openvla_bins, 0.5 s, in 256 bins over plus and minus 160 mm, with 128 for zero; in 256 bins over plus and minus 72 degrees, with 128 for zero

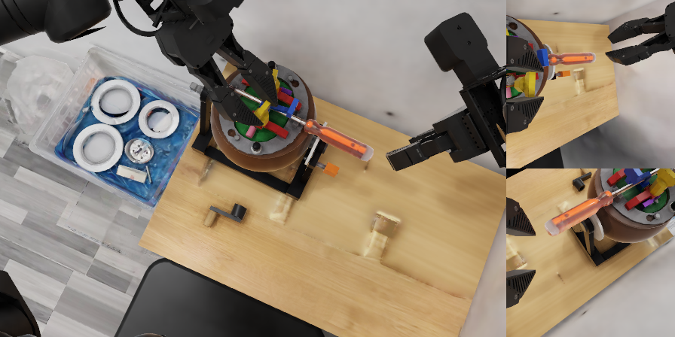R 232 -25 670, -25 18 95, 84 -46 30, 43. L 10 -86 634, 57 57 59, -59 79 -19, 31. Camera 884, 0 -23 -97

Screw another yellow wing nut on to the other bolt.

128 128 128 128 128 128 103 125 122 132 128 127 126 0
